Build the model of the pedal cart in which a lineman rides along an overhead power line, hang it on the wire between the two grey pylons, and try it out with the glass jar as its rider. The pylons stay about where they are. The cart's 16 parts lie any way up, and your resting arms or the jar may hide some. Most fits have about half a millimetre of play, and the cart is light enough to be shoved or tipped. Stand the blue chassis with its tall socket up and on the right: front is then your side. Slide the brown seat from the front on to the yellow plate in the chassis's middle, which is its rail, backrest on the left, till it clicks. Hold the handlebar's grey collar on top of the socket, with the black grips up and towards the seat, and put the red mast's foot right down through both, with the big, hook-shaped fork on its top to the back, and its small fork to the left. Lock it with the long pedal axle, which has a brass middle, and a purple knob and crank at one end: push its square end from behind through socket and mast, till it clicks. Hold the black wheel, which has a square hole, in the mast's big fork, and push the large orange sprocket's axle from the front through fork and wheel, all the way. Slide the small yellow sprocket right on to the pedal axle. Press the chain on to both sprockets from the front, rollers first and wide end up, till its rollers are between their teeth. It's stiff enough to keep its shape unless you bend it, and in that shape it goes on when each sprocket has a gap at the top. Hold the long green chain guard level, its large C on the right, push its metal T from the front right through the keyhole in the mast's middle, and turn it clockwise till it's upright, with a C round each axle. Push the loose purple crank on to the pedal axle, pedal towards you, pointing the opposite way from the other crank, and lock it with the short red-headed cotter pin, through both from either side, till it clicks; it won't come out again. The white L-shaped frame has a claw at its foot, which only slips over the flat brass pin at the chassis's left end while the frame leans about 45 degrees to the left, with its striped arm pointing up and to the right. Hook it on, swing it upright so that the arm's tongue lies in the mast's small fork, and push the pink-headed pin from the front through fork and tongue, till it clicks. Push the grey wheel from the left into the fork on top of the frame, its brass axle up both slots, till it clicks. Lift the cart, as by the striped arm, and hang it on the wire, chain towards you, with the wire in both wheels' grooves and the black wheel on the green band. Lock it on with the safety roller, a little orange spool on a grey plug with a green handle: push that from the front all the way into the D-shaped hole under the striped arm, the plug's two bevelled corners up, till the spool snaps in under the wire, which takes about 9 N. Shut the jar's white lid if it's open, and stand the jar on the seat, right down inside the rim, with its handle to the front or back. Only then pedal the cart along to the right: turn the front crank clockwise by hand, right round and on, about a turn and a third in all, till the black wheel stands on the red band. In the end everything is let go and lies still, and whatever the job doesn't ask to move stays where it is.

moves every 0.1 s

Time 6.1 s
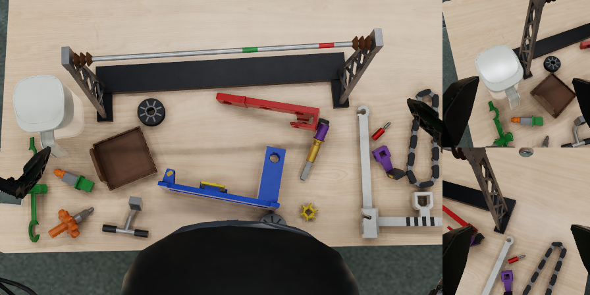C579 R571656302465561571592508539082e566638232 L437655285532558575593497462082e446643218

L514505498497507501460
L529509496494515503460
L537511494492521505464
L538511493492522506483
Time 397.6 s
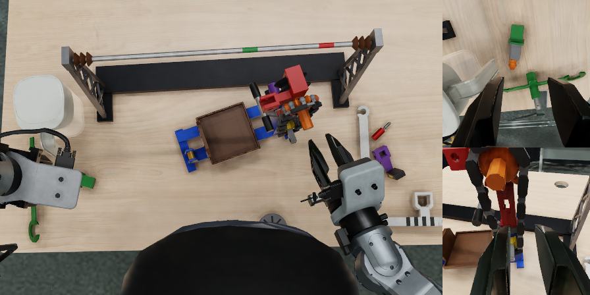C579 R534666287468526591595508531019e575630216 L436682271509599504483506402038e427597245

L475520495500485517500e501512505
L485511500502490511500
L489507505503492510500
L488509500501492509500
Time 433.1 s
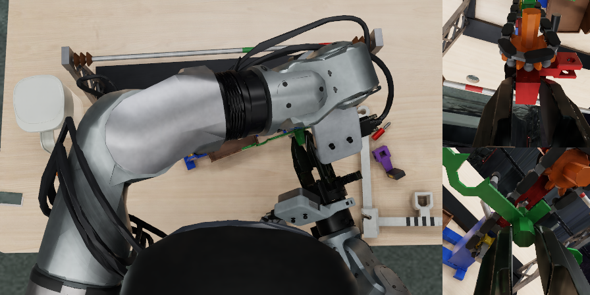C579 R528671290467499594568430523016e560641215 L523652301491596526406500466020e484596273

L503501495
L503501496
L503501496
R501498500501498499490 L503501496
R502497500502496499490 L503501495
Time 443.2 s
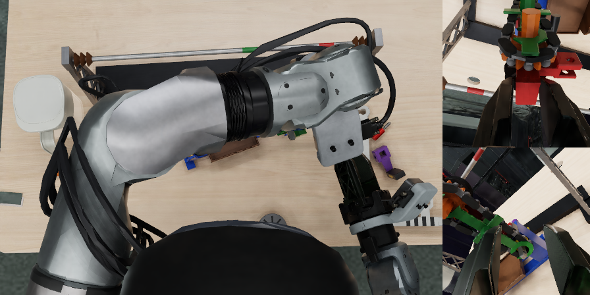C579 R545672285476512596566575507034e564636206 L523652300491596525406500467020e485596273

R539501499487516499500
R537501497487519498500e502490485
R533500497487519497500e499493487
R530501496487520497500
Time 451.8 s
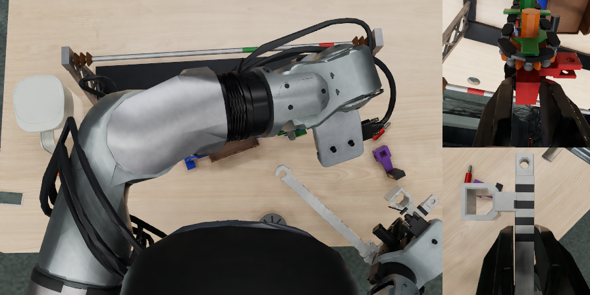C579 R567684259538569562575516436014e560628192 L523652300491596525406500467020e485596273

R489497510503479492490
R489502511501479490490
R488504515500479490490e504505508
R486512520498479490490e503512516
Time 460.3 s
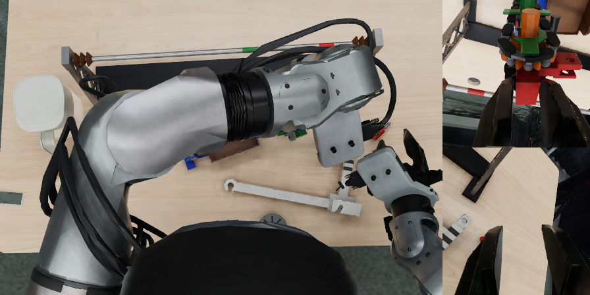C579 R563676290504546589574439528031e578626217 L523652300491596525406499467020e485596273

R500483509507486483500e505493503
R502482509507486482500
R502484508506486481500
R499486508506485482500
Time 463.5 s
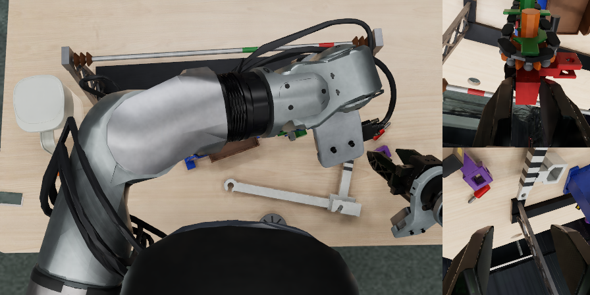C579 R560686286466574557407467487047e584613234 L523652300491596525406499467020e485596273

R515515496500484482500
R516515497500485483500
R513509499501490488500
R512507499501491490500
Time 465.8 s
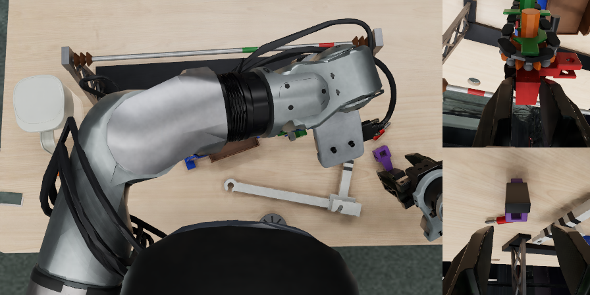C579 R567696283474584547411498455047e582616240 L523652300491596525406499467020e485596273

R503498502
R503499502
R502499502
R502499501
hold
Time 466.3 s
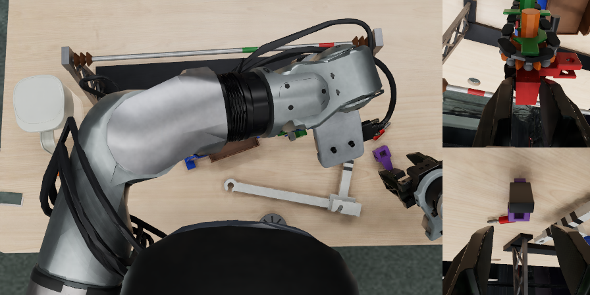C579 R568696283475584548411499455047e582616240 L523652300491596525406499467020e485596273

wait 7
R499506504501499500500
R497512507502499500500
R498510507
R499509506
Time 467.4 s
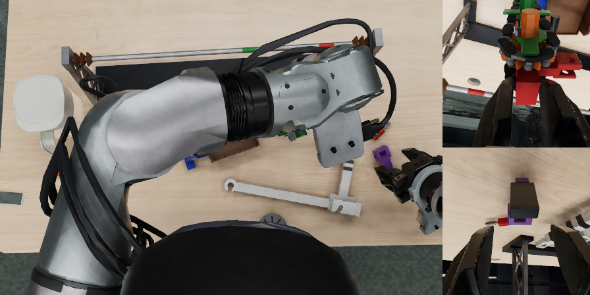C579 R567699285474583549411499455047e580619241 L523652300491596525406499467020e485596273

R499509504
R497510505e491508511
R499508505e491506512
R500508503
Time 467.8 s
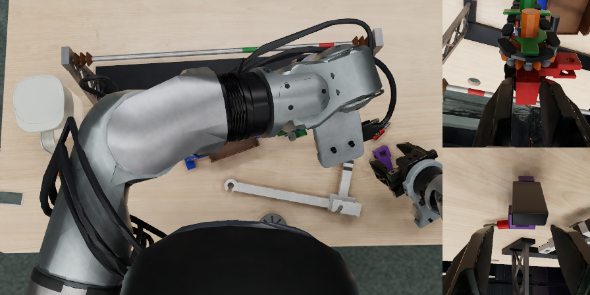C579 R566702287474583550411500454047e577621244 L523652300491596525406499467020e485596273

R501510500
R500507502
R499505503
R499504502
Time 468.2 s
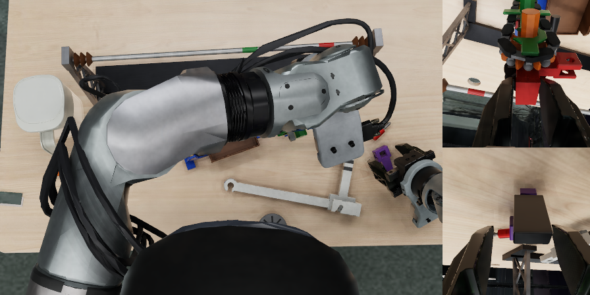C579 R566704288475583549411500454047e576623245 L523652300491596525406499467020e485596273

R499503501
R500502501
R499501500500500501460
R499501500500500501460
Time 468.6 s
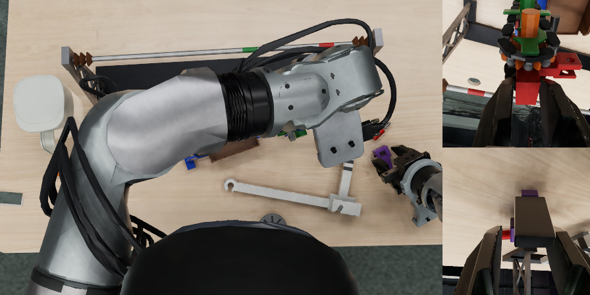C579 R566704288474583549411500454028e575624245 L523652300491596525406499467020e485596273

R498501500500500501468e497500505
R499502500500501500477e497500505
R499502499500501500477
R500502498499501500477
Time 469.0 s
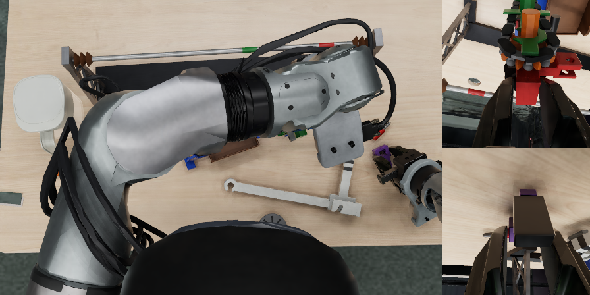C579 R566704288474583550411500454024e575624246 L523652300491596525406499467020e485596273

R499502499
R499502499
R499502499
R499502499
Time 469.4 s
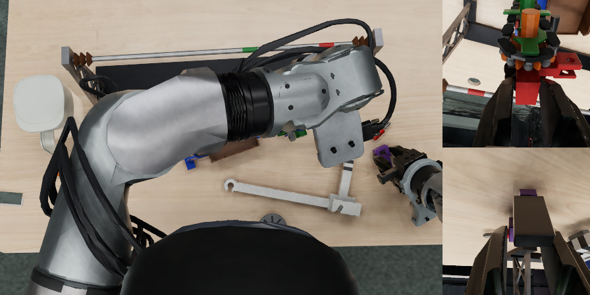C579 R566704288474583550411499454024e575624246 L523652300491596525406499467020e485596273

R499502499
R499502499
R499502499
R499501499
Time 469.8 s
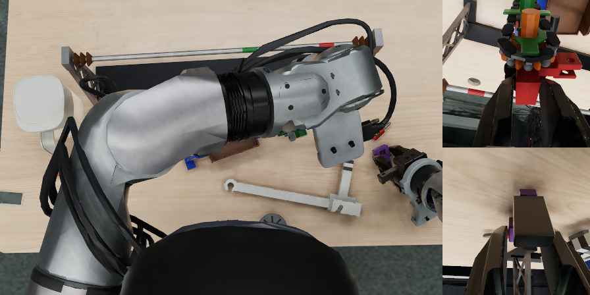C579 R566704288474583549411499454024e575623246 L523652300491596525406499467020e485596273

R499497499
R499492499
R498485499
R499480500
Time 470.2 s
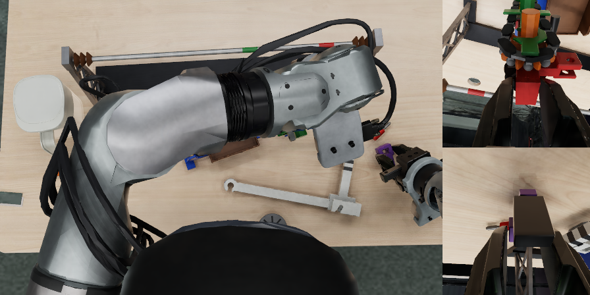C579 R566702288475583549411499455024e576621247 L523652300491596525406499467020e485596273

R497481498
R496484498
R496487497500503503490 L499501501
R497489497501507506490
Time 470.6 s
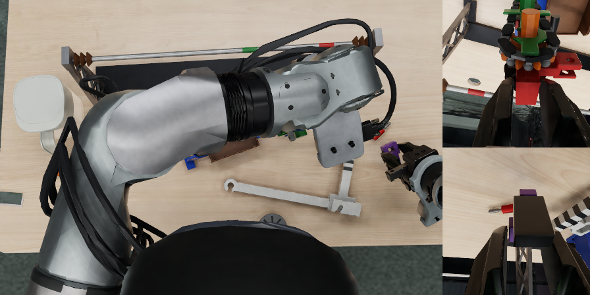C579 R566695288475583549410498457024e580614246 L523652300491596525406499467020e485596273

R495486496499512510490
R495483497498515513490e506486496 L499500502
R494482495496517514490 L499500502
R492484493494517515490 L499501501
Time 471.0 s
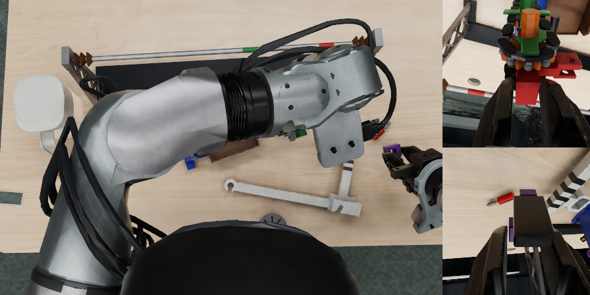C579 R565690286473582551405485474024e582610245 L523652300491596525406499467020e485596273

R491485493493517515490 L499501501
R490485495493517516490
R489485496494517516490 L499500502
R489486496493516515490 L498500502
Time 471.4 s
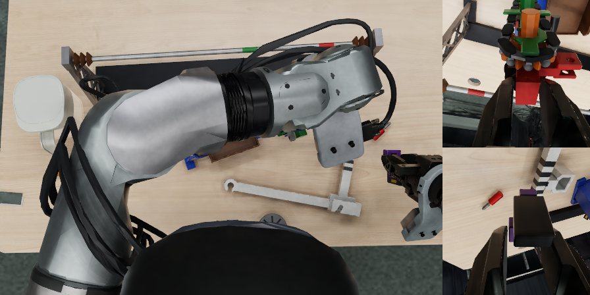C579 R563686284470581550405469493024e583606243 L523652300491596525406499467020e485596273

R489488496492516515490 L498501501
R489489495492516515490
R488488497492516516490
R487488497492516516490 L499500502
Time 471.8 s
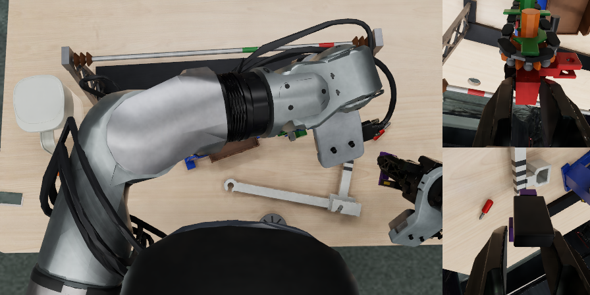C579 R560682282465581548414452518024e584602241 L523652300491596525406499467020e485596273

R487490496491515516490 L499501502
R486490497492515515490 L499501501
R487492497492515515490
R486492498492516516490
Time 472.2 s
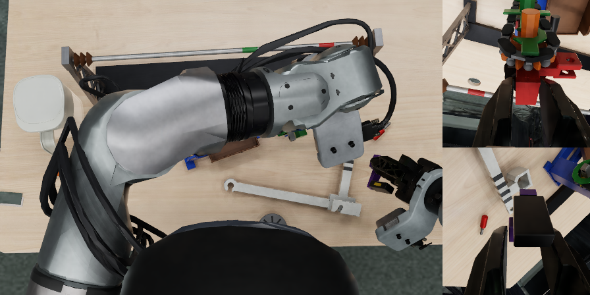C579 R557680280461580546426443536024e585601240 L523652300491596525406499467020e485596273

R486493497492515516490 L499501501
R486494496491515516490 L499500502
R486495497492515516490 L499500502
R486495497492515517490 L499500502
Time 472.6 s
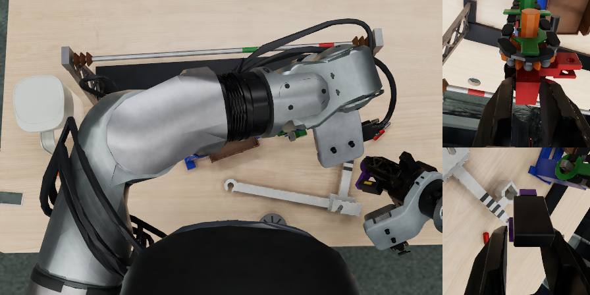C579 R552678279455577546448436557024e585601240 L523652300491596525406499467020e485596273

R486496498492515517490 L499501501
R485497498492515517490
R486498499493515517490
R486499500493515517490 L498500502
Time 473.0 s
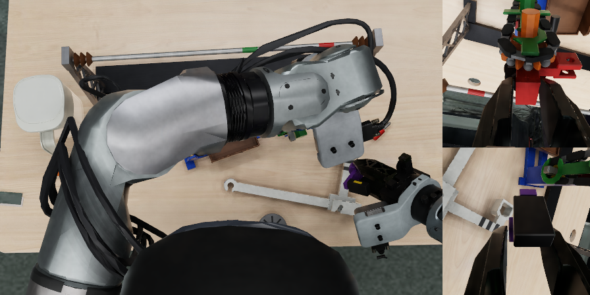C579 R548678278448572547473434570024e585603240 L523652300491596525406499467020e485596273

R486499501494516517490 L499500502
R487499501494516517490 L499501501
R487500501495516517490 L499501502
R487500502495515517490 L499501501
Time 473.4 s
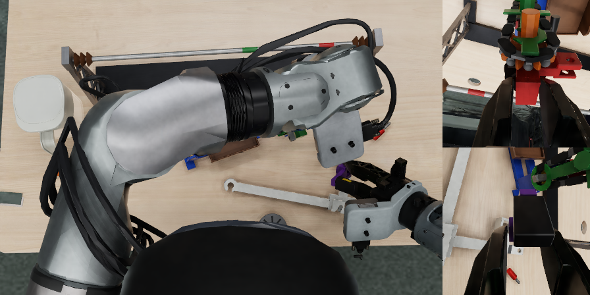C579 R543679278444565552500437578024e584606240 L523652300491596525406499467020e485596273

R488500503496515517490 L498500502
R489500503496516517490e499516493 L498500501
R489501503496516517490e498518492 L499501501
R488500506498516518490 L499501502
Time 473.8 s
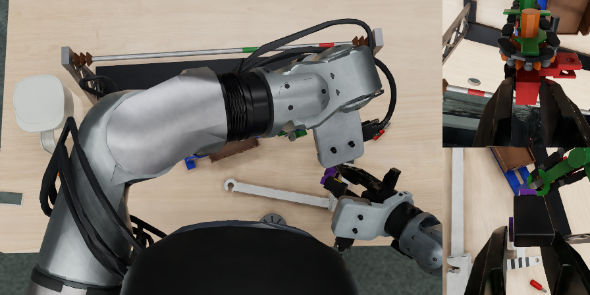C579 R540680278443557559527445579024e583612238 L523652300491596525406499467020e485596273

R488499509499516518490 L499500502
R490501506498516517490 L499500502
R492502505498516517490
R492503505499516517490
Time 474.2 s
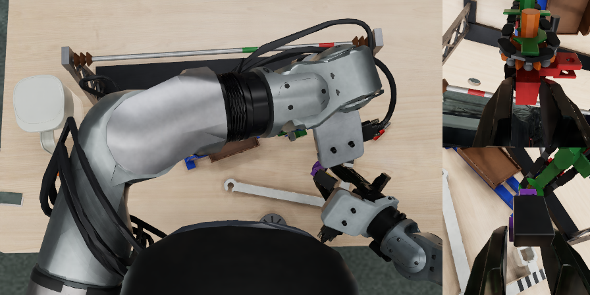C579 R536682279444547568551455573024e581619236 L523652300491596525405499467020e485596273

R492503506499517517490
R493503506499517516490
R494503506499517516490
R494504506500517516490
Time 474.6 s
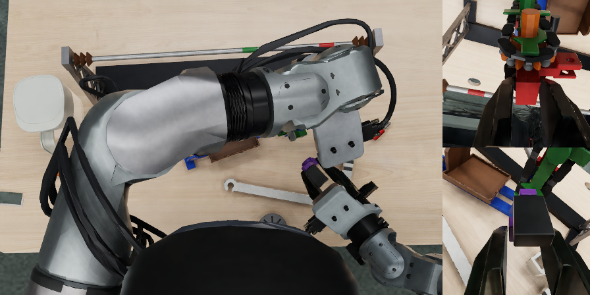C579 R533684281450538578572468561024e577627234 L523652300491596525405499467020e485596273

R495504507500517517490
R496504507500516516490
R499502505500511511490
R499502504500510509490
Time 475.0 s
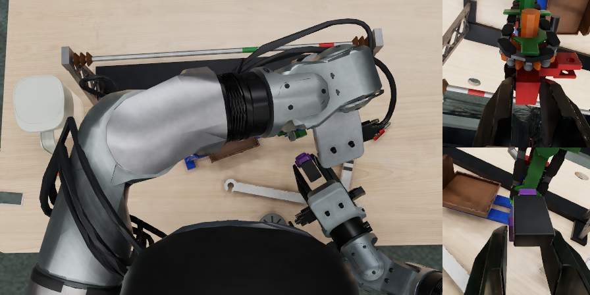C579 R531686283459531586586481548024e571634232 L523652300491596525405499467020e485596273

R498503503500510510490
R496503503499511511490
R499503503499510509490
R498503502499509509490
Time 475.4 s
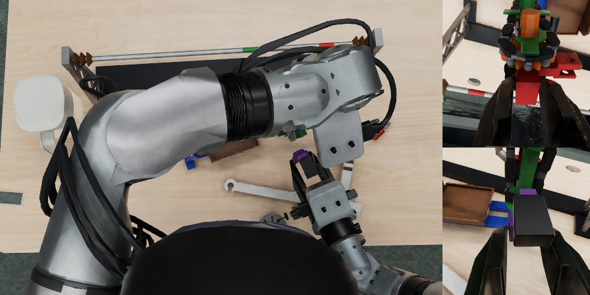C579 R530687285466527590592491537024e567638230 L523652300491596525405499467020e485596273

R498502501500507507490
R499501500500505505490
R499500499500503503490
R498500498
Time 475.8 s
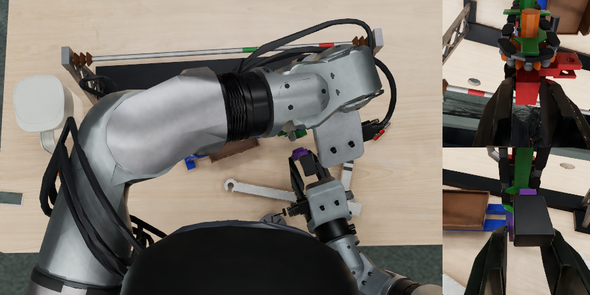C579 R530687285470525592595495532024e564639229 L523652300491596525405499467020e485596273

R498500498
R498500498
R497500497
R497499497
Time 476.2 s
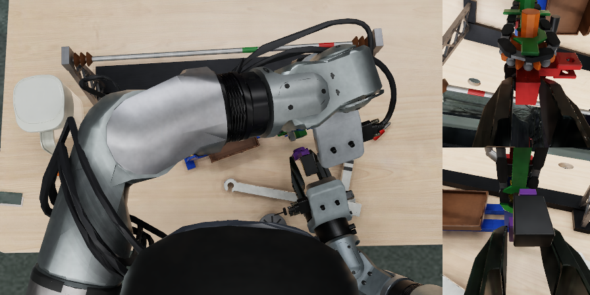C579 R531688286471525592595495532024e564639229 L523652300491596525405499467020e485596273

R497499497
R497499497
R497499497
R497499497
R497500497 L498501501
R497500497
R497500497
R497499497
R497499497
R497499498
R498500499 L499501502
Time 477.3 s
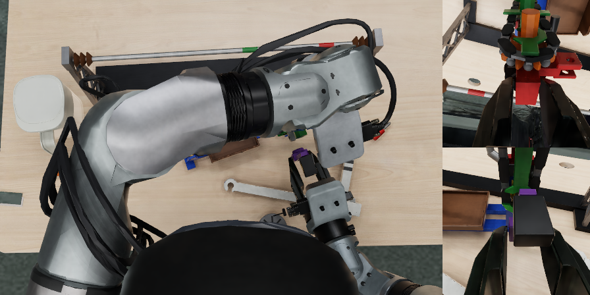C579 R530688285471525592595496531024e564640229 L523652300491596525405499467020e485596273

R498500499 L499501502
R498500499 L499500502
R498499498 L498500501
R498499498 L498501501
R498499499
hold
L499500502
L499501502
L499501502
hold
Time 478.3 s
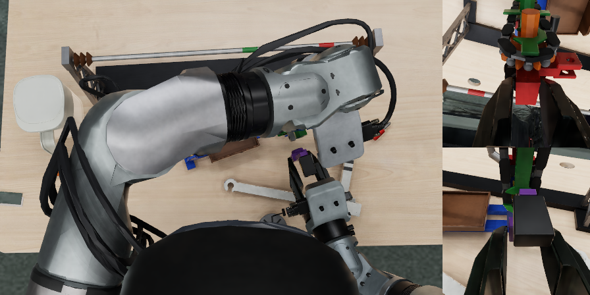C579 R530687285470525592595497531024e564640229 L523652300491596525405499467020e485596273

L498501501
L498501501
hold
R499500502 L499500502
R499500505501500501490 L499501502
R499500505 L499501502
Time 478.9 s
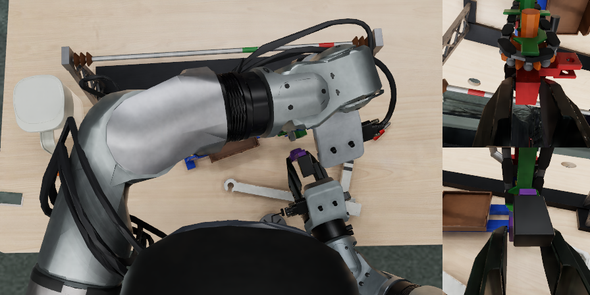C579 R529688285470525592595498532024e564640229 L523652300491596525405499467020e485596273

R499499506 L499501501
R499499507
R498499506 L498500501
R499500505 L498500502
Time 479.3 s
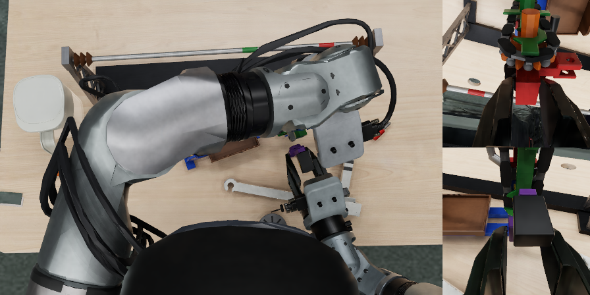C579 R529688287470524592595498531024e563640230 L523652300491596525405499467020e485596273

R500499503 L499500502
R500499503
R500499502 L499501502
R499499503
R499499503
R500499502
R500499502
R499499502
R499499502
R499499502
R499499502 L498501501
R499499502
R499499502
R499499502
hold
L499500502
L499500502
L499501502
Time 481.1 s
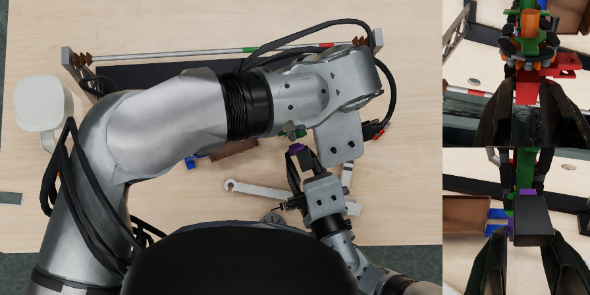C579 R529687287470524592595498532024e563640230 L523652300491596525405499467020e485596273

L499501501
hold
L498500501
L498500502
R500501500501501500490 L499501502
R500501501 L499500502
R501500501 L499500502
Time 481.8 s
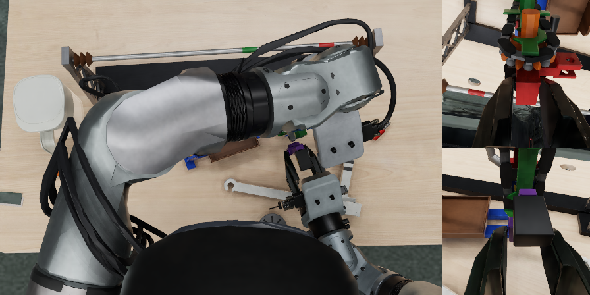C579 R529688288471524593595498531024e562641230 L523652300491596525405499467020e485596273

R501499502
R499499502
R499499502
hold
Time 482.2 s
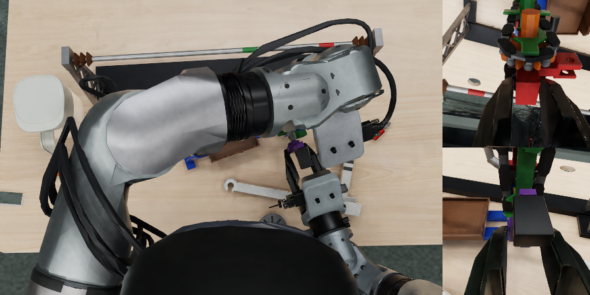C579 R529688288471523593595497531024e562641230 L523652300491596525405499467020e485596273

R500500502
R499500502
R499500502
R500500502
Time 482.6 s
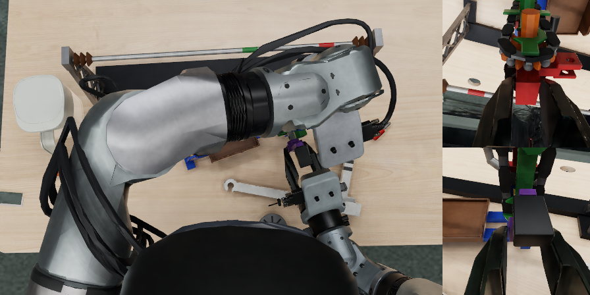C579 R528688289471523593595497531024e561641231 L523652300491596525405499467020e485596273

R500500502
hold
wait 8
R499500501
R499500502
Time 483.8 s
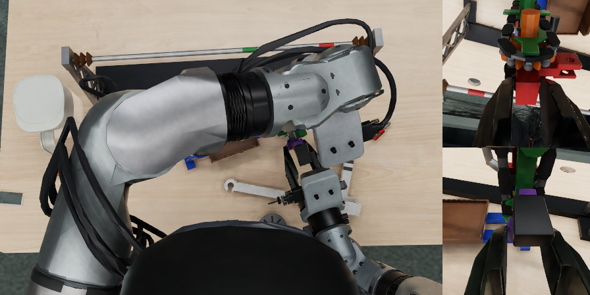C579 R528687290471523593595497531024e561641231 L523652300491596525405499467020e485596273

R499500503
R499500503
R499500504
R499500504
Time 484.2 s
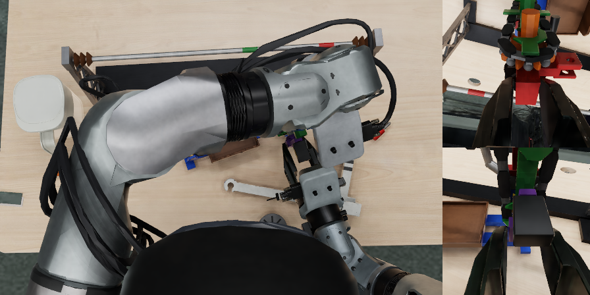C579 R528687291471523593595497531024e561641232 L523652300491596525405499467020e485596273

R499500503
R499500503
R499500503
R499500503
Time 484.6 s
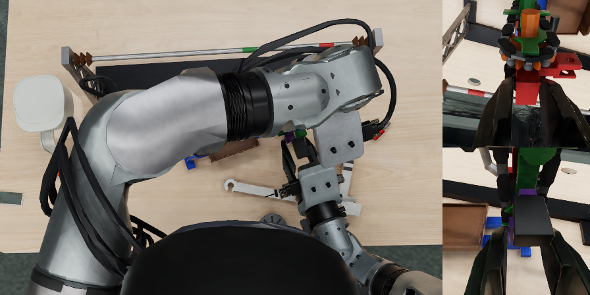C579 R527687292471523593595497531024e560641232 L523652300491596525405499467020e485596273

R499500502
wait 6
L498501501
hold
hold
L499500502
L499500502
L499501502
hold
L499501501
L498500501
R500500500499500500520 L498501502
R500500500499500500520 L499501502
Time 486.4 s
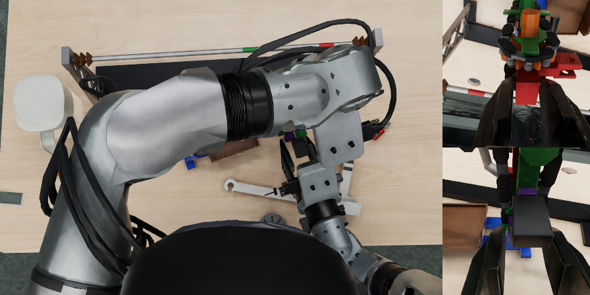C579 R527688292471524593595497531033e560641233 L523652300491596525405499467020e485596273

R500499500500500500515 L499500502
L499500502
L499501501
hold
L498501501
R501499500 L498500502
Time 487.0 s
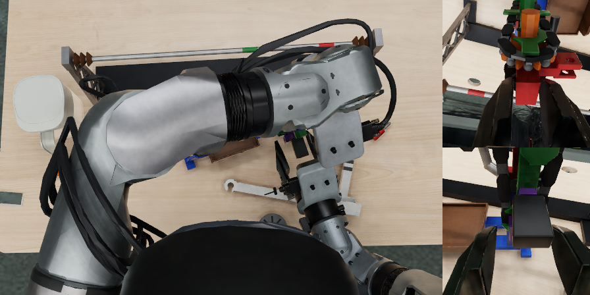C579 R527688292471524593595497530042e561641233 L523652300491596525405499467020e485596273

R501499498 L499500502
R502499494 L499500502
R502498490 L499501502
R502497486
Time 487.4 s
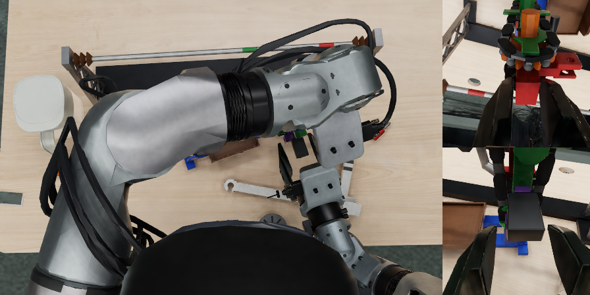C579 R529687291472524593595497530042e562640232 L523652300491596525405499467020e485596273

R502497486 L499501501
R501497488 L498501501
R500497489 L498500501
R500498491 L499500502
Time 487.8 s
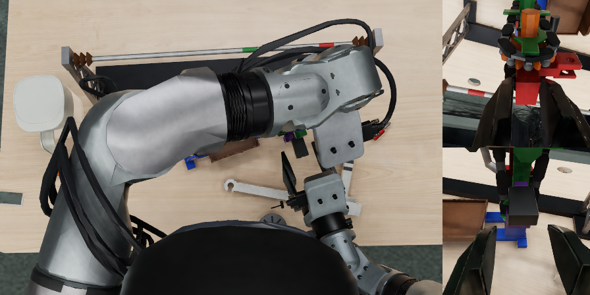C579 R530686288472523593595497530042e564640230 L523652300491596525406499467020e485596273

R500499491 L499501502
R500499491 L499500502
R501499490 L499501501
R500499492 L499501501
